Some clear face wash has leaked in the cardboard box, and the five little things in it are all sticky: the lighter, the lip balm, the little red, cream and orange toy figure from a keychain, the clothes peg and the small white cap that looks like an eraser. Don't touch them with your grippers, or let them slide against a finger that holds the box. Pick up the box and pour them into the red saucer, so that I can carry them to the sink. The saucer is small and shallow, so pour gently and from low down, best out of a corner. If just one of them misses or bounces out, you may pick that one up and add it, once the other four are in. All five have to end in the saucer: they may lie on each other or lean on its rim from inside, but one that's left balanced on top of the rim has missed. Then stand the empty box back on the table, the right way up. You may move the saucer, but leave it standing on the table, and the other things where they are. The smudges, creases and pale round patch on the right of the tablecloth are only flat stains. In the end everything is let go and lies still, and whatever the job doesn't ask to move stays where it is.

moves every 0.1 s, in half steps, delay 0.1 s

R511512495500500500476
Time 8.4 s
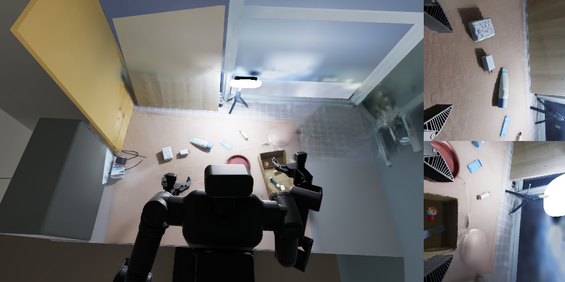C563 R597785372484558580598503518108e582772250 L454817358515557581598501482108e428748229

R522524490498502499475
R544552477494504500460
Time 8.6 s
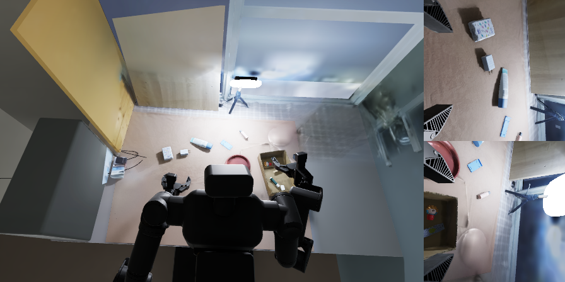C563 R598787372484558580598503518095e582771248 L454817358515557581598501482108e428748229

R559570473495504497465
R573586463493504498461e516468451
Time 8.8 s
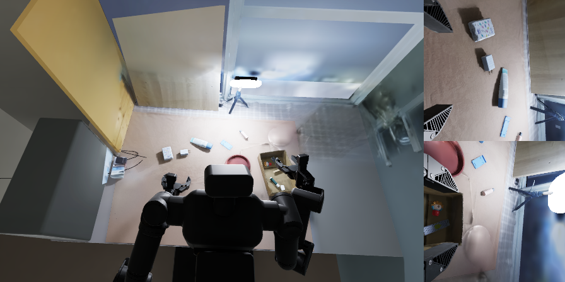C563 R602791370485558580598502517076e582770246 L454817358515557581598501482108e428748229

R575590461491504498474e528466456
R579588460490506494485
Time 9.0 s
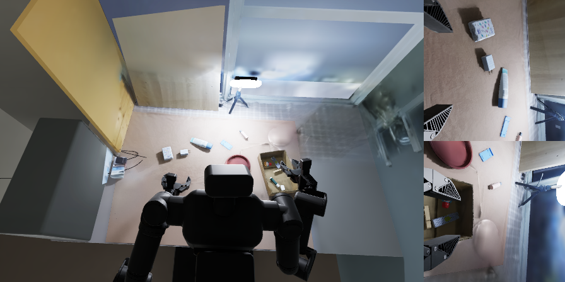C563 R609799367486560579599502516054e583768241 L454817358515557581598501482108e428748229

R569582464491504496494
R553560472493502498500
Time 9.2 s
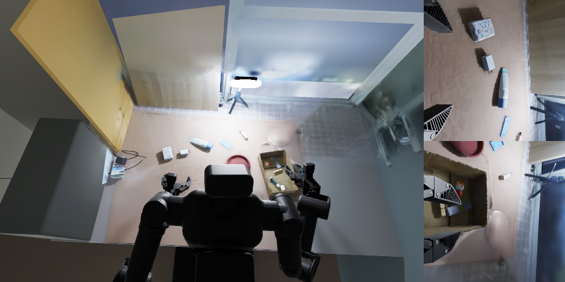C563 R617808364488562577599501515045e585765239 L454817358515557581598501482108e428748229

R536540481e526482487
R516518492e522484488
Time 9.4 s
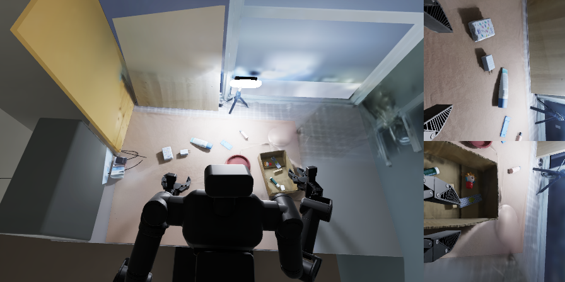C563 R621813361489563577599500514045e586764238 L454817358515557581598501482108e428748229

R506510492
hold
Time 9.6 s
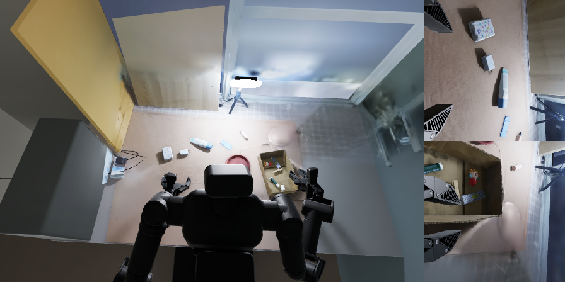C563 R623815360489564576599500514045e588763237 L454817358515557581598501482108e428748229

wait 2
R500508502
R501516504
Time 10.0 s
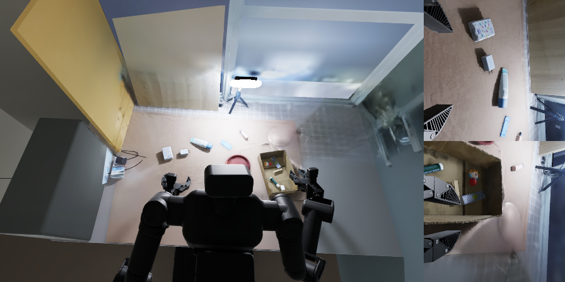C563 R623815360489564576599500514045e588763237 L454817358515557581598501482108e428748229

R502530508
R503540512500502500500e517500510
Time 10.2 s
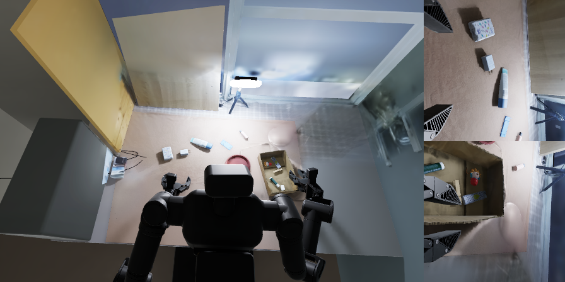C563 R623817361489564576599500514045e589763238 L454817358515557581598501482108e428748229

R501548514e519498512
R499550511
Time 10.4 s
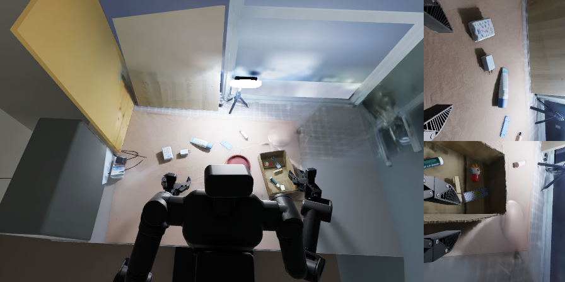C563 R624822362490564576599500513045e590763239 L454817358515557581598501482108e428748229

R498538509
R502524508
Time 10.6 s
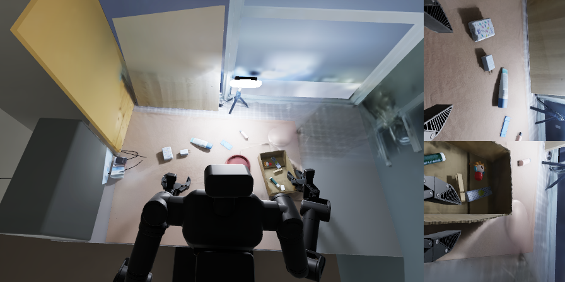C563 R623826363489564576599501513045e591764240 L454817358515557581598501482108e428748229

R503510505500500498460
R501502504498500499460e511496501
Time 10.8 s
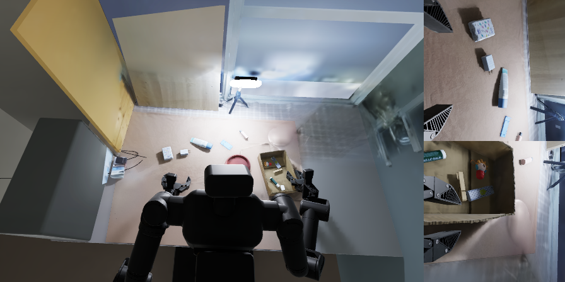C563 R623828363490564576599501513040e591764241 L454817358515557581598501482108e428748229

R500498502500500500467e510494500
R500498500500500500486
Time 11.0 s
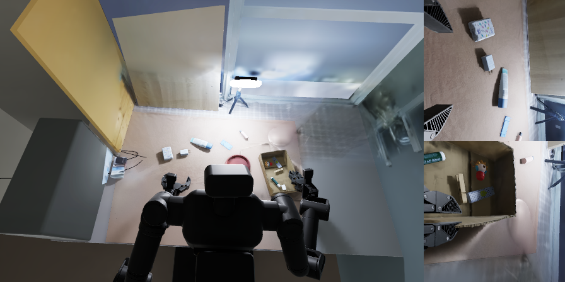C563 R623828364490564576599500513004e592764241 L454817358515557581598501482108e428748229

hold
hold
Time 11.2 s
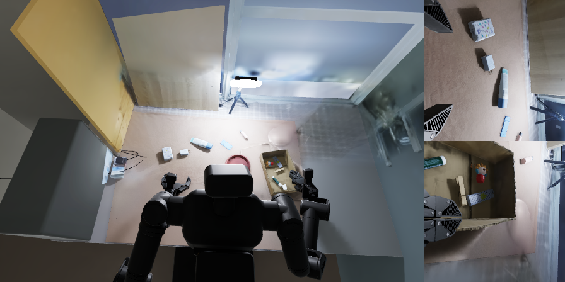C563 R623828364490564576599500513004e592764241 L454817358515557581598501482108e428748229

hold
R498482500
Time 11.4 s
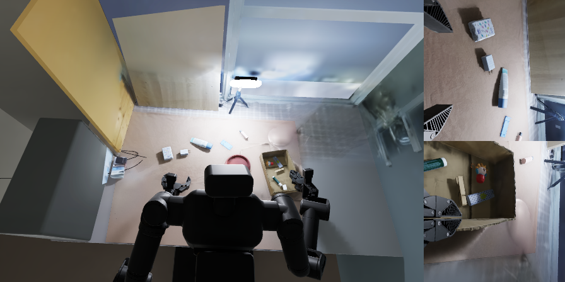C563 R623828364490564576599500513004e592763241 L454817358515557581598501482108e428748229

R496466501
R491432504
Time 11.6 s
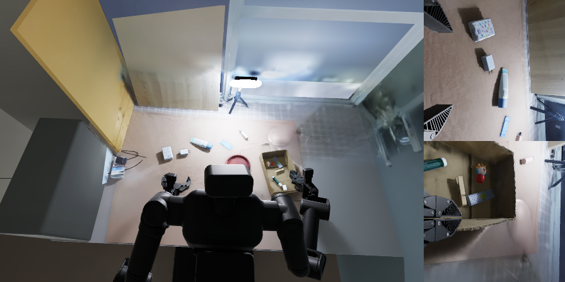C563 R623826363490565575599501513004e592763240 L454817358515557581598501482108e428748229

R487408505
R489416507
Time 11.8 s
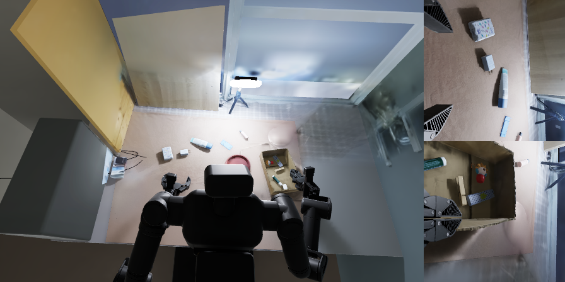C563 R622820363490566575599502512004e593762239 L454817358515557581598501482108e428748229

R495438505e516486490
R499470502e513488493
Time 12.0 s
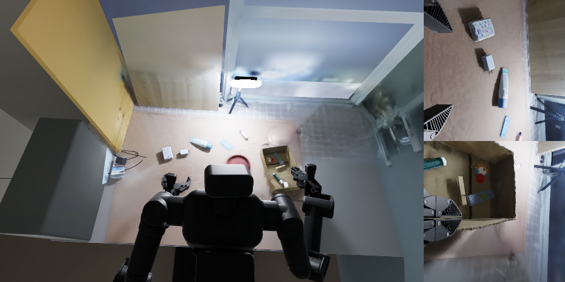C563 R620812364489565575599502513004e594761238 L454817358515557581598501482108e428748229

R502488501
hold
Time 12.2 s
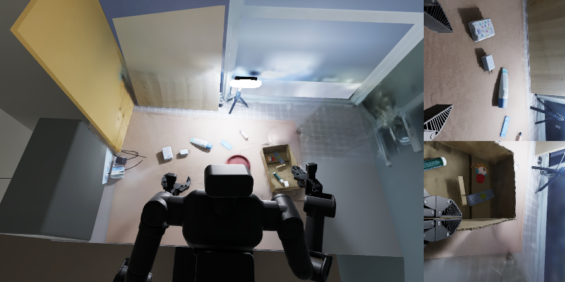C563 R620811364490565575599501513004e595760238 L454817358515557581598501482108e428748229

R500496502
R500496502
R500496502
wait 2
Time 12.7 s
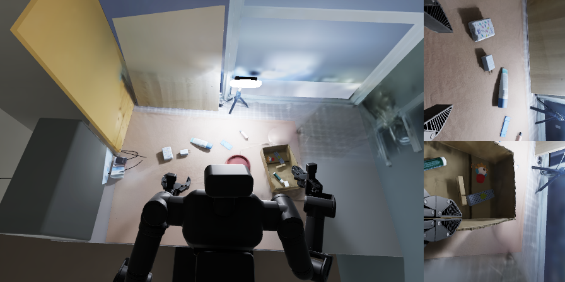C563 R621810364490565575599501513004e595760238 L454817358515557581598501482108e428748229

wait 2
R491492506497494497498
R483486515494488491498
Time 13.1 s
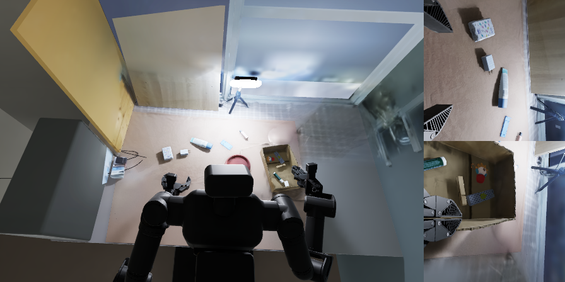C563 R620810364490565575599500513004e596760238 L454817358515557581598501482108e428748229

R469474531488476484498
R457464542484468479498
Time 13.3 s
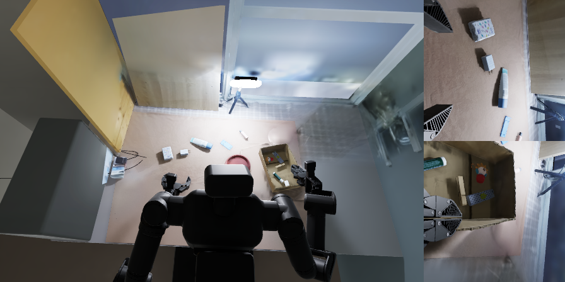C563 R618809366488568572598497519004e600758240 L454817358515557581598501482108e428748229

R449452552483462475498
R447452551481460474498
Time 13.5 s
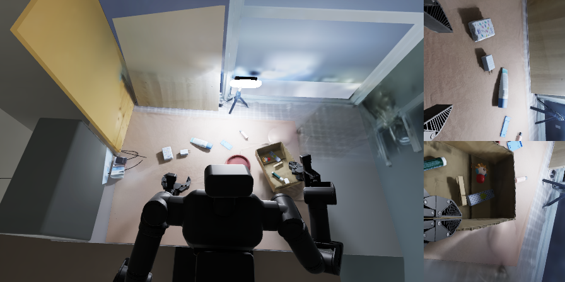C563 R614805370485574566595491531004e609755247 L454817358515557581598501482108e428748229

R447450552481458472498
R447450552481458474498
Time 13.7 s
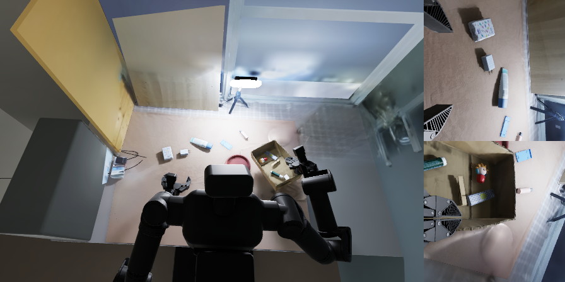C563 R609800374484580558588486545004e620750257 L454817358515557581598501482108e428748229

R449452552481460474498
R454454549481460472498
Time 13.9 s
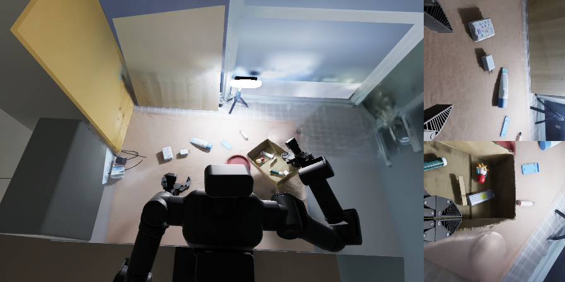C563 R603796379483586549579482559004e628742271 L454817358515557581598501482108e428748229

R454456549483460471498
R459458550484462471498
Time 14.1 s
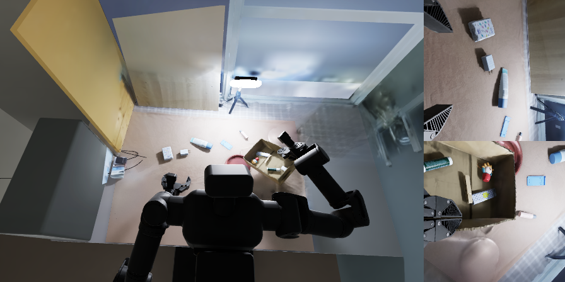C563 R597793383484590539568481571004e633734284 L454817358515557581598501482108e428748229

R453458551493458471498e494446609
R447454552499454469498e487454594
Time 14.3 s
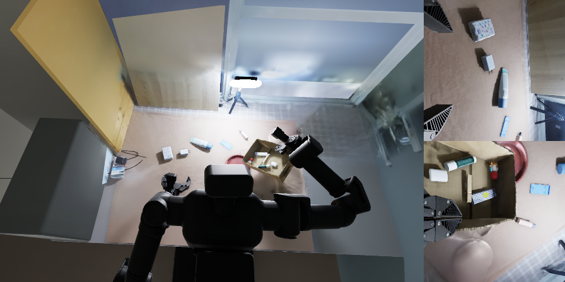C563 R593790386487593533557480580004e633728295 L454817358515557581598501482108e428748229

R447454551509452471498e489466565
R445460545517454477498
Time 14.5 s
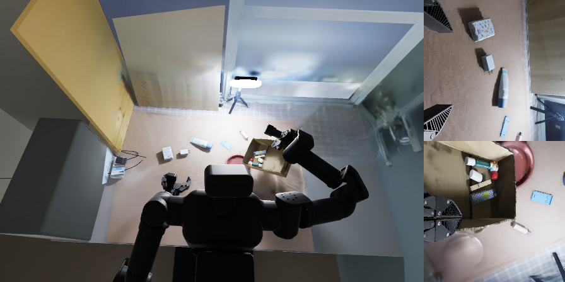C563 R588785391492594532540474588004e633724302 L454817358515557581598501482108e428748229

R448470532518456481498
R446472530518458481498
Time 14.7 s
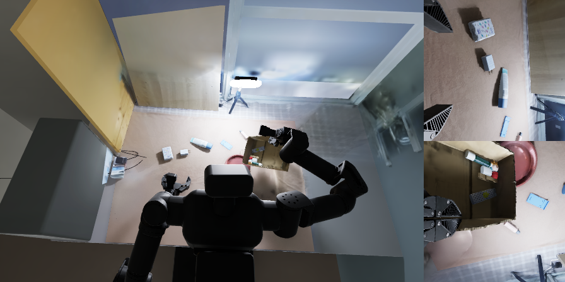C563 R582782396493593537522465591004e632722305 L454817358515557581598501482108e428748229

R447474528518458481498
R447476526520456481498
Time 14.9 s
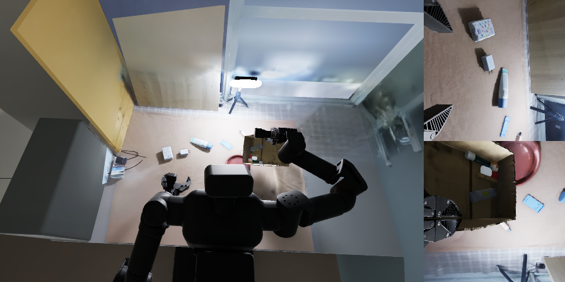C563 R575778399493590543501457590004e632721307 L454817358515557581598501482108e428748229

R448480521520456483498
R447482519518458483498
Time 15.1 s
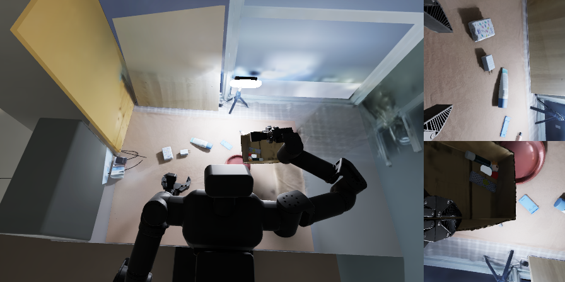C563 R571776401492588548487452587004e632720307 L454817358515557581598501482108e428748229

R452484520520458489498
R450488521519456495498
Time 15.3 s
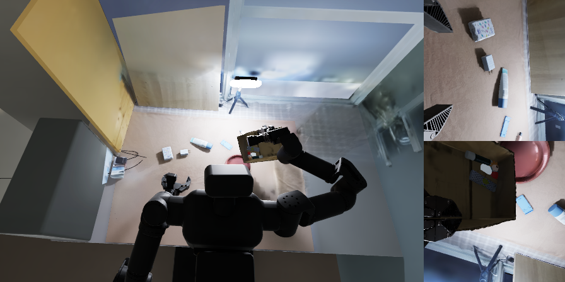C563 R563774404486584553467445577004e632720307 L454817358515557581598501482108e428748229

R457492519520456497498
R457494519520456497498
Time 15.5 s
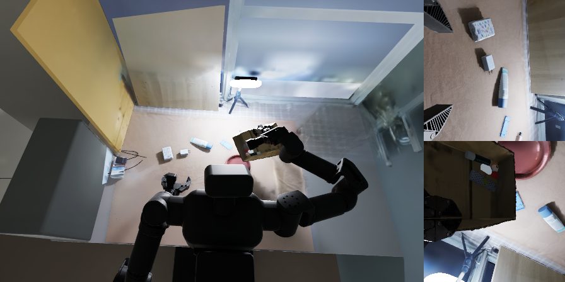C563 R558773405479581555457442569004e632719306 L454817358515557581598501482108e428748229

R457504517518458498498
R454508516518456499498
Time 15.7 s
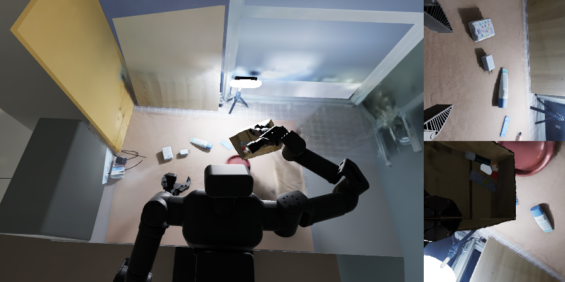C563 R553773406470577557446437556004e633719306 L454817358515557581598501482108e428748229

R454516514518458499498
R458520515518460499498e486524520
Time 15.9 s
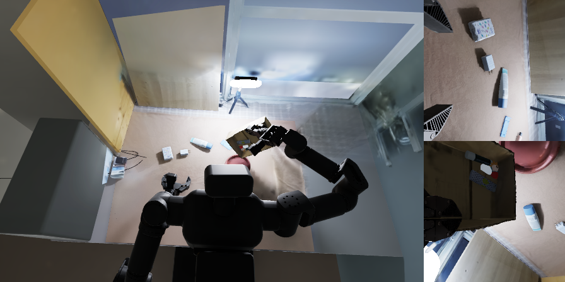C563 R548774407460573556438434542004e632720307 L454817358515557581598501482108e428748229

R468520512513470501498e486522518
R480516511506482500498
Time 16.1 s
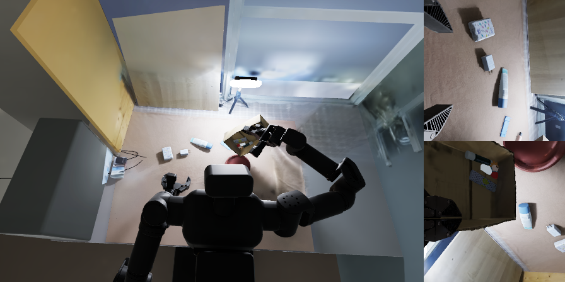C563 R543775408453569554433432528004e631721309 L454817358515557581598501482108e428748229

R492506508504492499498
R497500505
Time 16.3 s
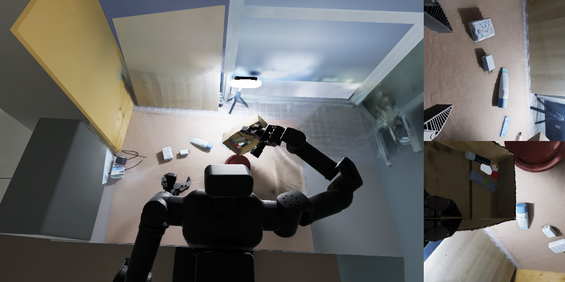C563 R542777409450568553431431524004e630723310 L454817358515557581598501482108e428748229

R499500504
R501500504
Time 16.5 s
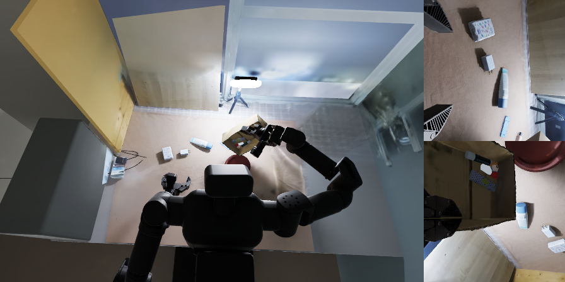C563 R542777409449568553431431523004e630723310 L454817358515557581598501482108e428748229

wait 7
R493500496504502501498
R487500489506502500498
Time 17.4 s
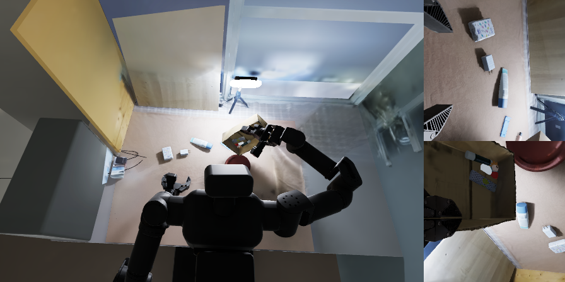C563 R541776410450567555432430522004e630723310 L454817358515557581598501482108e428748229

R484506469510500500498
R486508462516500500498
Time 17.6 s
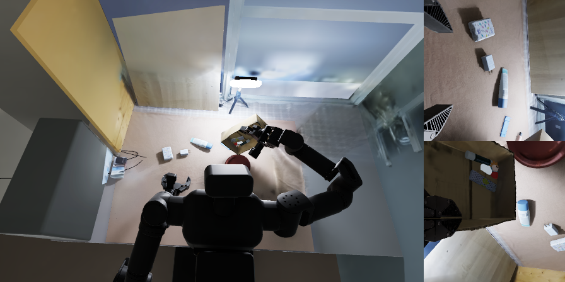C563 R539776408450564558432430519004e631723308 L454817358515557581598501482108e428748229

R488514453518498499498
R494518450518498498498
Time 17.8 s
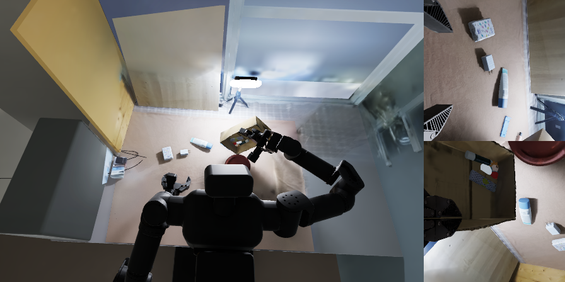C563 R538776404450559563432428513004e632723304 L454817358515557581598501482108e428748229

R499518455514500499498
R498516459512500499498
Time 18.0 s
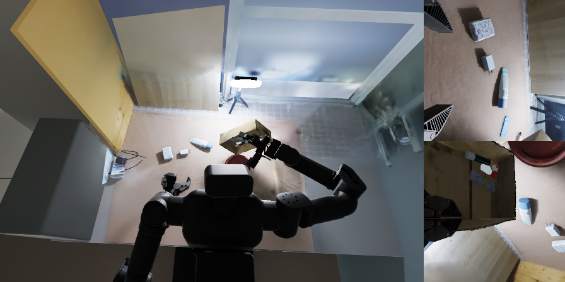C563 R538777401450556566431428509004e633723302 L454817358515557581598501482108e428748229

R498512466512500497498
R498510468510500498498
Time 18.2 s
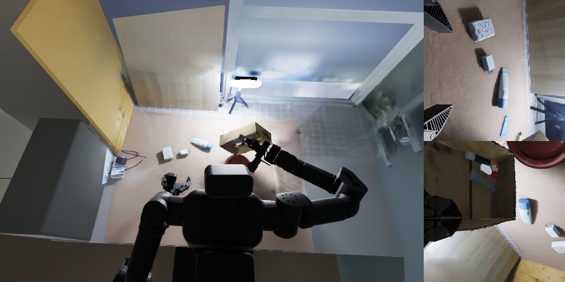C563 R538778398451553569431428505004e634723299 L454817358515557581598501482108e428748229

R499506471508500500498
R499508471508500500498
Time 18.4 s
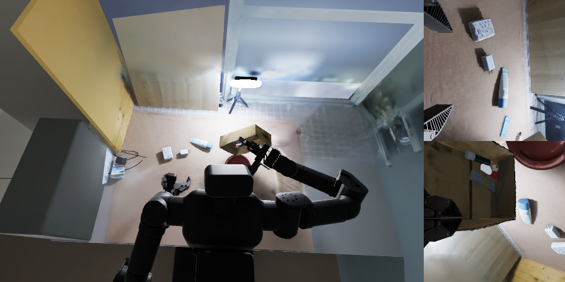C563 R537778395451550571430428502004e634723297 L454817358515557581598501482108e428748229

R499508471510500500498
R499510471510500500498
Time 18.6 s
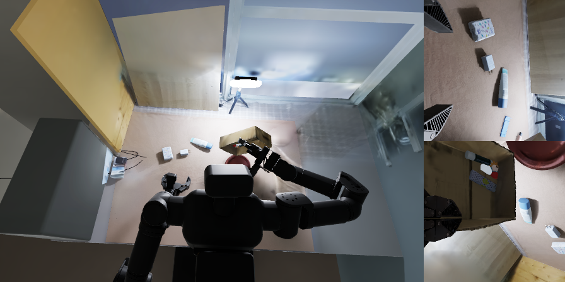C563 R537778393451547573430428499004e635723295 L454817358515557581598501482108e428748229

R499510473508500498498
R500510475506500499498
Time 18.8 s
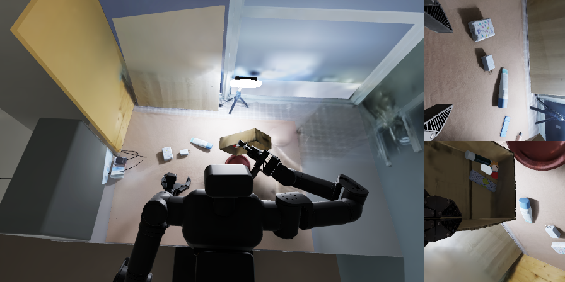C563 R537779391451544575430429496004e635724294 L454817358515557581598501482108e428748229

R501508479506500500498
R501508481506500499498
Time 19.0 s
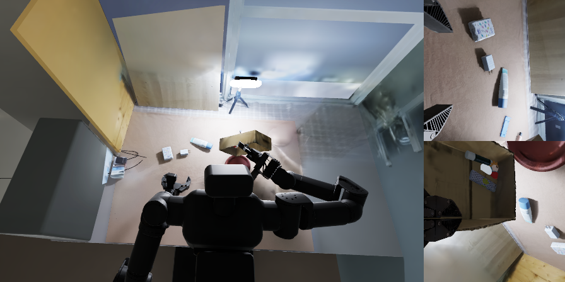C563 R537779389451542576430429494004e635724293 L454817358515557581598501482108e428748229

R500506484504500499498
R500504484504500499498
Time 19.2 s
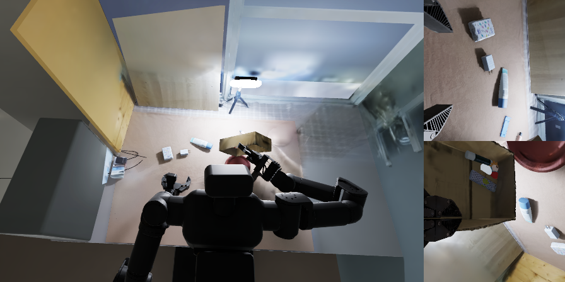C563 R537779387451540577430429492004e635724292 L454817358515557581598501482108e428748229

R500504485504500499498
R500506485504502499498
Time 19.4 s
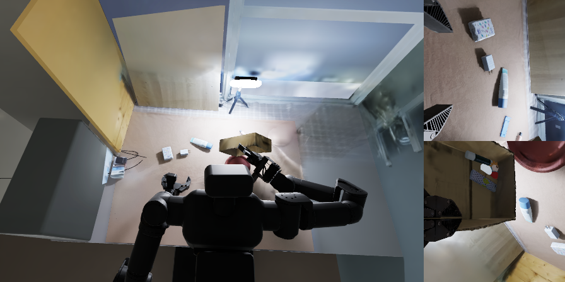C563 R537780386451539578429430491004e635725291 L454817358515557581598501482108e428748229

R500506485504502501498
R498508484504500501498
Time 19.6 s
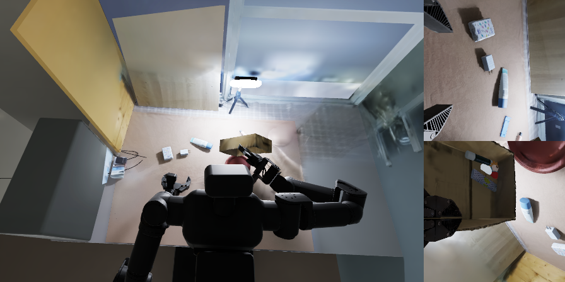C563 R537780385452538579429430490004e635725290 L454817358515557581598501482108e428748229

R498506484
R499506486504500499498
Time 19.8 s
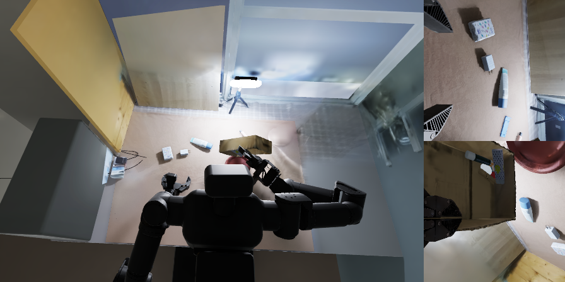C563 R537780383452536580429430489004e635726290 L454817358515557581598501482108e428748229

R499504486506500499498
R498508484504500499498
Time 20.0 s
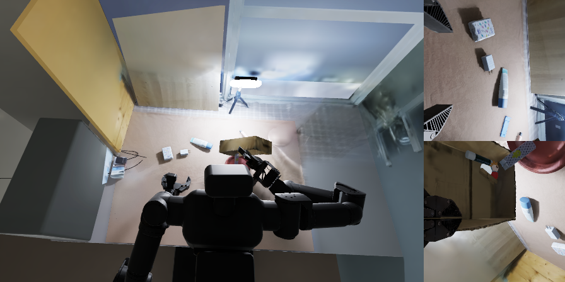C563 R536780382452534581429431486004e635726289 L454817358515557581598501482108e428748229

R500508485504500499498
R500508485504500501498
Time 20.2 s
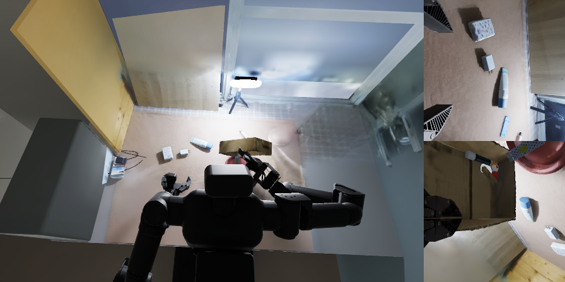C563 R536780381452533581429431486004e635727289 L454817358515557581598501482108e428748229

R499508486504500501498
R499508486504500499498
